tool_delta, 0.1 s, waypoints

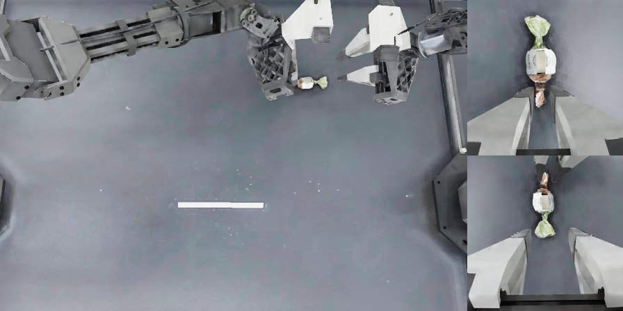R 203 733 371, -67 74 9, -3 -15 99, 30. L 117 783 376, 50 86 -12, 1 -15 -99, 12. Camera 810, 2 96 28, 100 -2 0

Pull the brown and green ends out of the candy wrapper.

R498503498500500503499 L496496507500499500512
